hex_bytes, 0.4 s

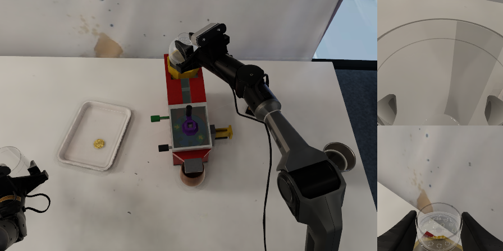R 0 547 576, -64 17 75, 76 0 65, 39. L -461 750 285, -39 50 78, 90 1 44, 85. Camera 854, 1 86 50, 100 -1 0

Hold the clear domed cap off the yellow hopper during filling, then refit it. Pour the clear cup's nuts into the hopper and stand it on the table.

8068008008018057FEAB976A7F685880980A7E84C8
